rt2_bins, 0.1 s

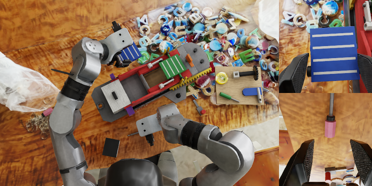R 204 -83 58, 2 -6 -100, 94 34 0, 47. L 409 51 133, 33 -52 -79, -88 -47 -5, 61. Camera 117 -2 846, 23 1 -97, 4 -100 0

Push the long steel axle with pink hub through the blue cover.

0 128 128 128 128 128 128 106 122 119 131 129 130 128 193
